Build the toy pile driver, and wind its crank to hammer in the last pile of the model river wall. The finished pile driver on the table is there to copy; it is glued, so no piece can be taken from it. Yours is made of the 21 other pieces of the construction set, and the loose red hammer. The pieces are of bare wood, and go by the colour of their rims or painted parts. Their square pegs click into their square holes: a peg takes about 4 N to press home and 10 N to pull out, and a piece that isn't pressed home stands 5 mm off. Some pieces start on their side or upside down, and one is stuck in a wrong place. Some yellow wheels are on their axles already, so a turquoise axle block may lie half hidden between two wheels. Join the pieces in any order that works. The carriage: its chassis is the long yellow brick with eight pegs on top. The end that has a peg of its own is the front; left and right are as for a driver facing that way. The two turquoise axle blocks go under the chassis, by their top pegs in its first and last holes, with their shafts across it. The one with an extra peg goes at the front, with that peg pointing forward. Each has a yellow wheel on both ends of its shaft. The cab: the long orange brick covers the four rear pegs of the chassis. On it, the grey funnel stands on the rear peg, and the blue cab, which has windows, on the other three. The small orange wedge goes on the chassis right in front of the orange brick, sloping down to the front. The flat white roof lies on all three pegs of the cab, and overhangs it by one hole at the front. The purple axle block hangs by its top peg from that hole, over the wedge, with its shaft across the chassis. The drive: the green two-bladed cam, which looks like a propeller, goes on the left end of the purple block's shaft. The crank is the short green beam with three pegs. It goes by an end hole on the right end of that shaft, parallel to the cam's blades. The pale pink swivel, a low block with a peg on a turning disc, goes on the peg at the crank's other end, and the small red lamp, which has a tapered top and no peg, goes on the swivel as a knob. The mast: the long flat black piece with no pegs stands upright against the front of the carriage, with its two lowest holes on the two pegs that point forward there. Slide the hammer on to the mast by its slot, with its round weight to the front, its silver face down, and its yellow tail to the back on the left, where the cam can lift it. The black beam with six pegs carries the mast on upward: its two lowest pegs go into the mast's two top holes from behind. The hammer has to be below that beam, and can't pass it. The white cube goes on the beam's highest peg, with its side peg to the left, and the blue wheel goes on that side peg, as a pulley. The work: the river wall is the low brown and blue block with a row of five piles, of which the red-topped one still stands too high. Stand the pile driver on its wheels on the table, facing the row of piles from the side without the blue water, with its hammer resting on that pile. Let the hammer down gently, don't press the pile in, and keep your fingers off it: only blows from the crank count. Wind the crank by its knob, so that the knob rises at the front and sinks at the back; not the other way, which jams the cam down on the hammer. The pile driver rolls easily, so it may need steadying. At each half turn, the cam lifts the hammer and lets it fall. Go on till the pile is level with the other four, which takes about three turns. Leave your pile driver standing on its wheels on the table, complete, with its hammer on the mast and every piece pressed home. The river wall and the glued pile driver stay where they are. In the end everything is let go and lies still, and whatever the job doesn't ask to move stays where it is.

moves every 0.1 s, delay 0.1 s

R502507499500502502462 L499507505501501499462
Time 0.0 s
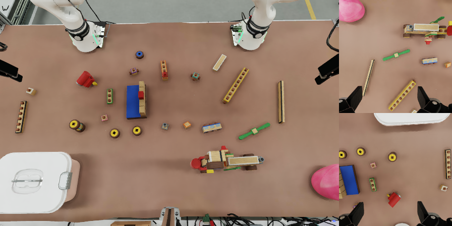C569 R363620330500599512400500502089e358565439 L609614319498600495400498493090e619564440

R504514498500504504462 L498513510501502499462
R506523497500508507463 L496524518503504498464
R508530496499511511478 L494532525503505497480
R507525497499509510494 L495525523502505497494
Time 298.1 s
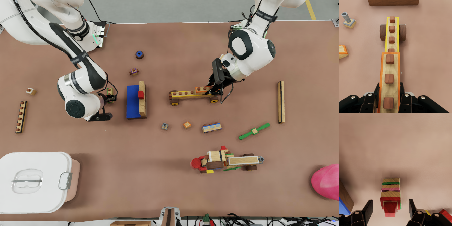C569 R403722363498585553400501493064e362584406 L539710364446584496495502600032e604567435

L507503502
L507503502
L507503502
L507503502
L507503502
L507503502
L507503502
L509507504
L511511507502500498490
L512517510503500498490
L514523513504500497490
L516529516504500497490
L517535519505501496490
L518540522506501495490
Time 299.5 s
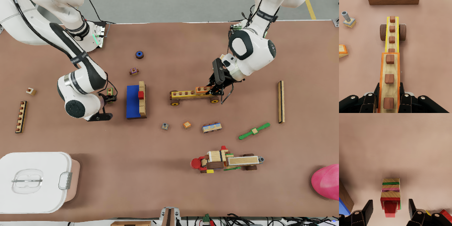C569 R403722363498585553400501494064e362584406 L540710364446584496495501600032e604567435

L519545524507501495490
L517544524506501495490
L516542524506501495490
L500500500500500500490
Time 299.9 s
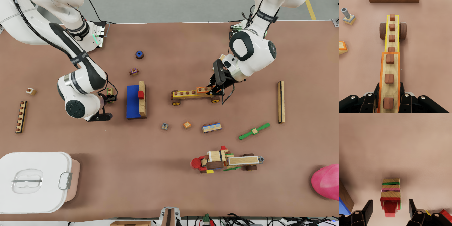C569 R403722363498585553400501494064e362584406 L541711364446584496494501600033e604567434

hold
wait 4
L500499500500500500532
L500499500500500500532
L500499500500500500532
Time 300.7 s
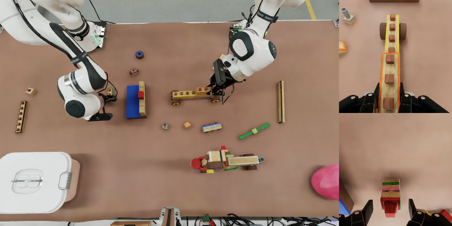C569 R403722363498585553400501494064e362584406 L541711364446584496494501600037e604567434

L499499501500500500523
L498499502500501500511
L498499502
L498499502
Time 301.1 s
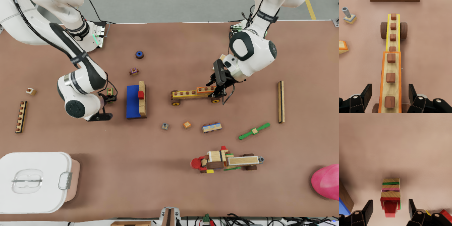C569 R403722363498585553400501494064e362584406 L541711364446584496494501600064e604567434

L499499501
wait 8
R500493497 L502495501
R500487493 L505490501
R500479488 L509483501
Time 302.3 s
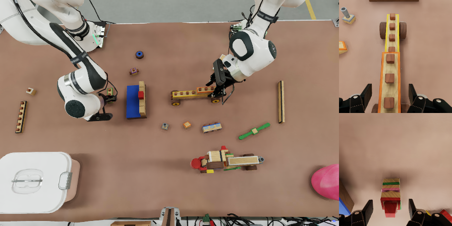C569 R404721362498585553400501494064e362584406 L541711364447585497495501600064e605567435

R500473486 L513476501
R500468490 L518468502
R499465495 L522464505
R499466501 L523462506499501501500
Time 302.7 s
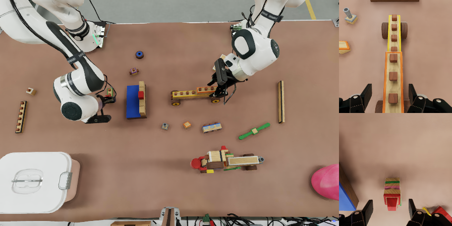C569 R404715358498585553400501494064e362583407 L544707363448585497495501600064e607566438

R499467504 L522463507497504499500
R499474506 L515467502495508496488
R500482506 L508472498493512494488
R501488507 L497479489492516492489
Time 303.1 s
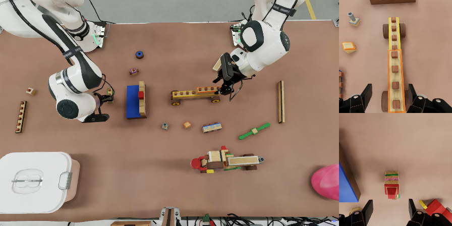C569 R403709357496585553400500493064e362582409 L548699362451587497500504600058e611563444

R501491507 L489485481492518491500
R501492507 L480491474492519491500
R501492507 L474496469493518491500
R500493506 L470504466495518491500
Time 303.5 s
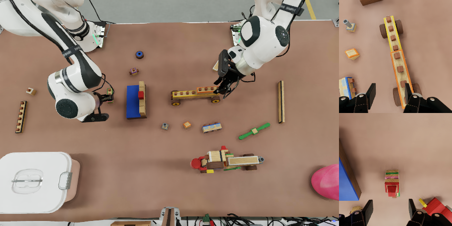C569 R404708358497585553400501493064e362581410 L546694358460592496520513597052e612563445

R499494505 L469509465496517492500
R498496504 L467512464497516492500
R498499503 L467513464497516493500
R498500501 L467513465498515493500
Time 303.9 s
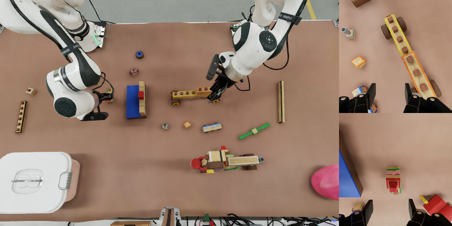C569 R404706359498584554400501494064e362580411 L539694350469595497538516591052e607566438

L468512466498515493500
R500502498 L469512467498515494500
R500502498 L470511468498514494500
R501502498 L472512469499514494500
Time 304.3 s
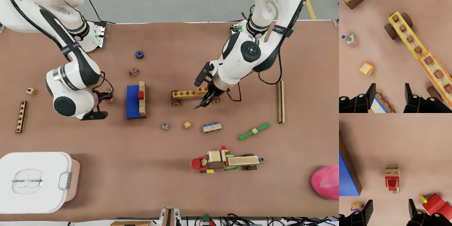C569 R403706360497584554400501493064e362579412 L531697341476597497553515584052e601570428

R501502498 L474512470499514493500
R502502499 L475513471499514493500
R502502499 L476513471499514493500
R502502499 L477514472499514493500
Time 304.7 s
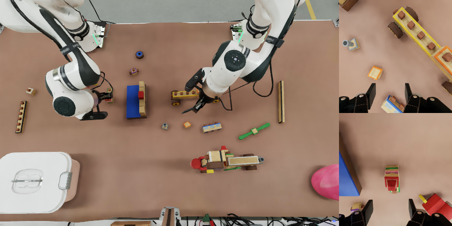C569 R403706360498584554400501494064e362579412 L524699334483599498566513574052e595577420

R502502499 L477514472500514493500
R502502499 L478516473500515493500
R502502499 L479517474500516493500
R502502499 L481520476500517493500
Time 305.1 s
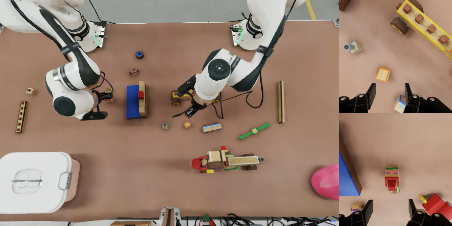C569 R403706359498584553400501494064e362579412 L519702329489599499574509567052e591582415

R501502499 L483523478500517493500
L487518483501513495500
L490519486501511495500
L493517489501509496500
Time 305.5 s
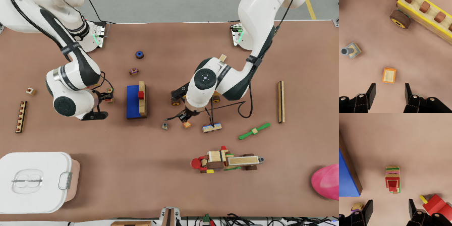C569 R404706359498585553400501493064e362580412 L515707325496600500582504557052e586589410

L495516491500509496500
L496513493500507497500
L497512495500506498500
L497511496501504499500
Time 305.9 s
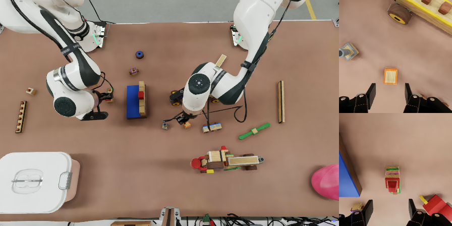C569 R403707359498584553400501494064e362580411 L514712324499600500585501553052e584593408

L498511496501504499500
L498512495501504500500
L497512495500504500500
L497510494500503500500
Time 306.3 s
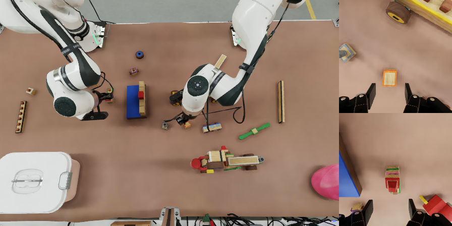C569 R403707359498584553400501494064e362580411 L514714324500600501586500552052e583594407

L496507494500503500500
L496504493499503501500
L496503493499503501500
L496503494499503501500
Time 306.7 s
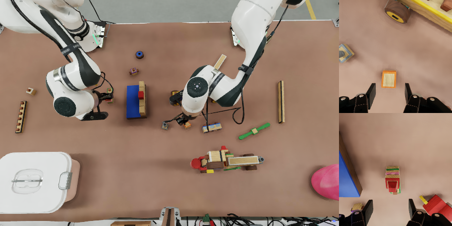C569 R404707359498585553400501494064e362580411 L514715324500600501586500552052e583595407

L497503494500503500500
L497503495
L497503497
L497502499
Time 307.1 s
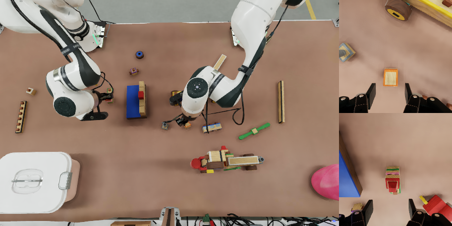C569 R404707359498585553400501494064e362580411 L514716322500600500587500550052e582596406

L498501501
L499499502
L501498502
L501498502
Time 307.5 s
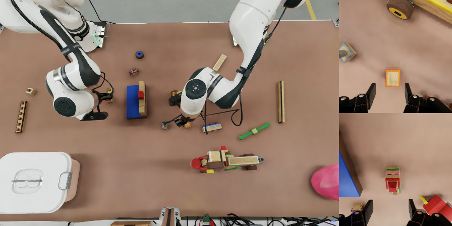C569 R404707359498585553400501494064e362580411 L513716322500600500587500549052e581597406

L501499502
L501499502
L500499502
L500499502
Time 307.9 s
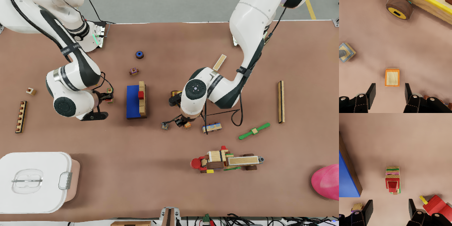C569 R404707359498585553400501494064e362580411 L513716322500600501587500549052e581597406

L500499502
L500499502
L500504502500500501512
L501508502500500501512
L501515502500500501512
L501522501
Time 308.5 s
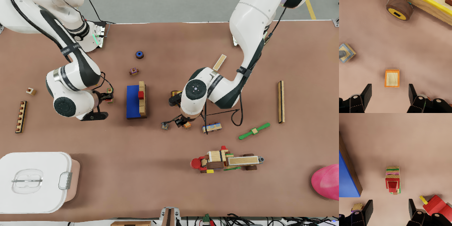C569 R404707359498585553400501494064e362580411 L513717322500600501587499549064e581597406

L500527500
L499529499
L499524498
L499520498
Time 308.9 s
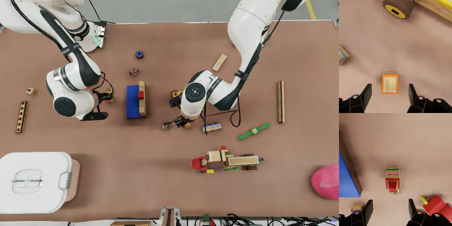C569 R404707359498585553400501494064e362580411 L514724323500600502587499549065e580599404

L499516497
L499514496
L499512496
L498513496
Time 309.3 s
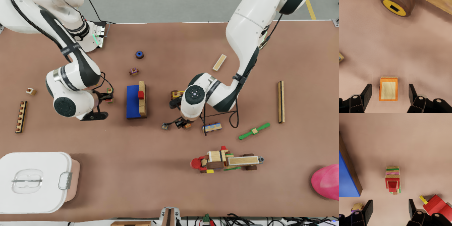C569 R404707359498585553400501494064e362580411 L514727324500600502587499549065e580601403

L498513496
L498512496
L498510496
L498509495
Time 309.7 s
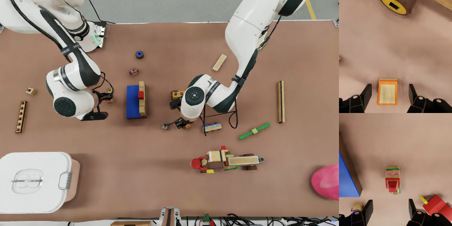C569 R404707359498584553400501494064e362580411 L514729324500600502587499549065e579602403

L498507495
L498505495
L498504495
L498504495
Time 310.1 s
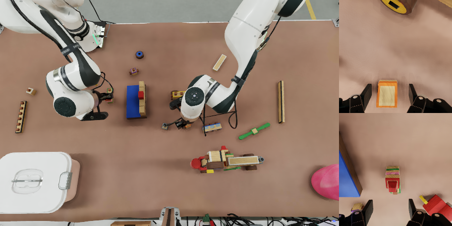C569 R404707359498584553400501494064e362580411 L514730324500600502587499549065e579603403

L498504495
L499504496
L499503497
L499502498
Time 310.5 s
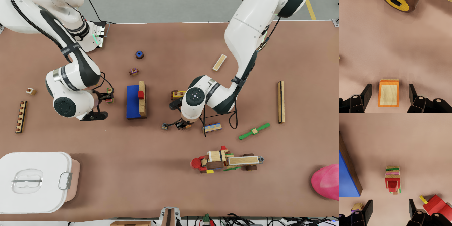C569 R404707359498584553400501494064e362580411 L514731323499600501587500550065e579603402

hold
hold
hold
hold
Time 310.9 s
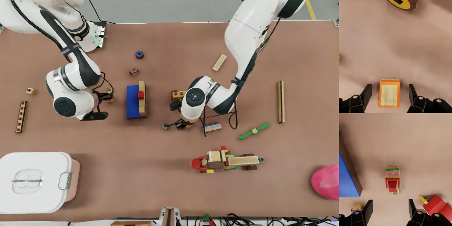C569 R404707359498584553400501494064e362580411 L513731323499600501587501550065e579604402

hold
hold
L501500500500500499460
L501500501500500500460
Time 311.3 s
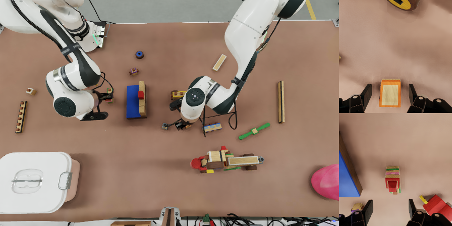C569 R404707359498584553400501494064e362580411 L513731323499600501587501549064e579604402

L501500501500500500460
L501500501500500500460
L501500501500500500468
L501500501500500500469
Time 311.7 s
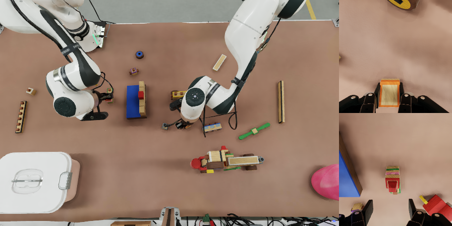C569 R404707359498584553400501494064e362580411 L513731322499600501587501549032e580604402

L501500501500500500469
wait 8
L500495501
L500491501
L501483501
L501475501
L501466502500497499490
L503461504500494499490
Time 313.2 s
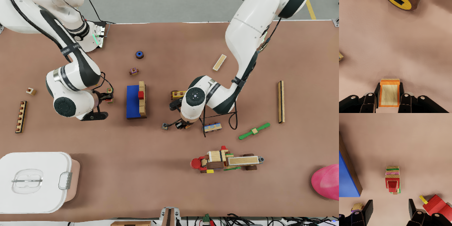C569 R404707359498584553400501494064e362580411 L513729322498600500587501549032e580603402

L504457511501488499490
L506457518501483499490
L507458528501479499490
L508460535501477499490
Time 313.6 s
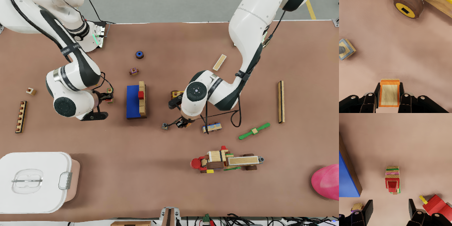C569 R403707359498585553400501494064e362580411 L513719323498600499580502560032e582596406

L509461541502476499490
L511462544502476500490
L513463545502476500490
L514464546502475500490
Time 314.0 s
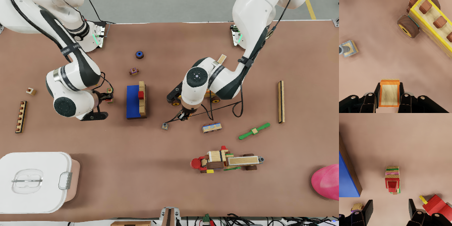C569 R403707359498585553400501494064e362580411 L514711331499600499567501574032e584589412

L513464547501474501490
L512464548501473501490
L512465550501472502490
L512466551501471502490
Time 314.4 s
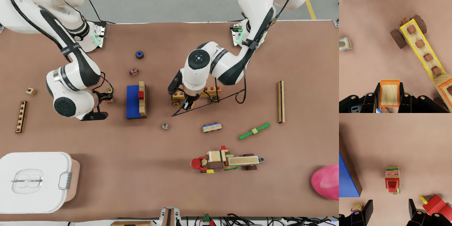C569 R403707359498585553400501494064e362580411 L517702344501600499545501589032e588579422

L512469550501470503490
L511473546501471503490
L509479535501478503490
L507486529501479503490
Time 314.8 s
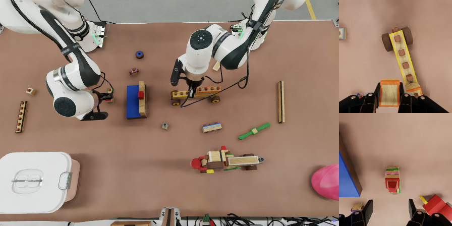C569 R403707359498585553400501494064e362580411 L519697355501600499523501597032e592573430

L506492526501478503490
L503495519501482503490
L502499515501485503490
L501501511501487504490
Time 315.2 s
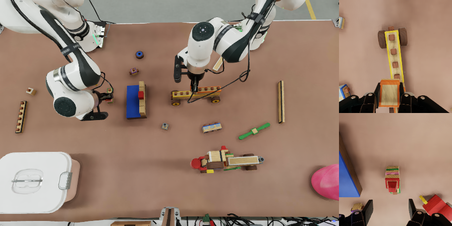C569 R403707359498585553400501494064e362580411 L521696361502600499505501600032e595570434

L500502508501488504490
L500502507501491503490
L499502506501493503490
L497502504501495503490
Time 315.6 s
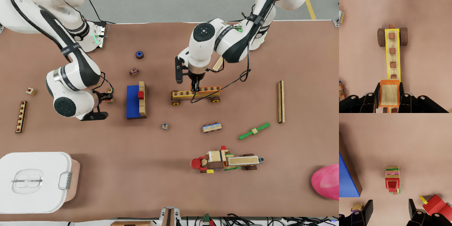C569 R403707359498585553400501494064e362580411 L522699362501600499499501600032e595570434

L497503503501496503490
L497504502501496503490
L496503502502496503490
L496501501502496502490
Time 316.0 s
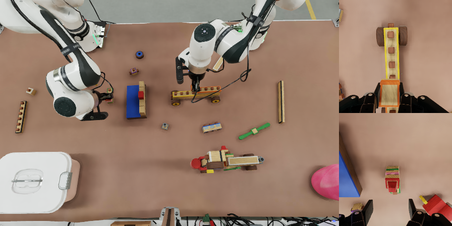C569 R403707359498585553400501494064e362580411 L522700363501600498498502600032e595570434

L495500501502496502490
L494499500501496502490
L494499500501496502490
L494499500501496502490
L495499500501497502490
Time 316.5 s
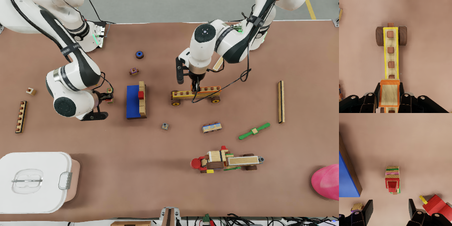C569 R403707359498585553400501494064e362580411 L522701363500600499496501600032e595570434

L496499499
L497499499
L498500498
L499500499
